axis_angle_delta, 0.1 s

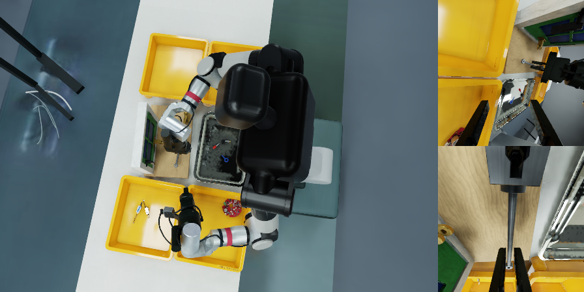R 353 51 75, 2 23 -97, -100 3 -2, 8. L 269 247 144, 23 -67 -71, 24 -67 70, 63. Camera 127 276 1457, 3 -20 -98, -99 -14 0

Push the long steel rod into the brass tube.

right position: 0.0 -1.2 0.0; rotation: -0.75 0.27 -0.60 0.2; gripper: 0.0
left position: 0.0 0.0 0.0; gripper: 6.3
